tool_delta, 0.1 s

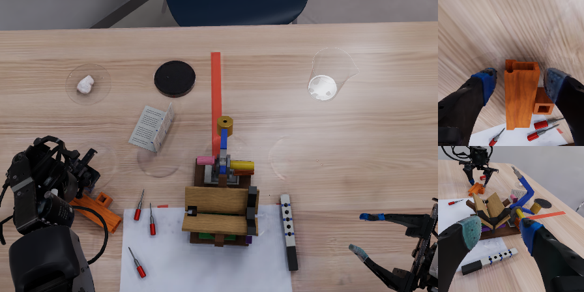R 194 626 96, -91 4 41, 40 -16 90, 38. L -255 801 177, 0 100 0, 53 0 85, 46. Camera 814, 0 94 33, 100 0 0

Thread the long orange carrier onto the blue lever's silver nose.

R500500500500500500499 L500500502500500500502
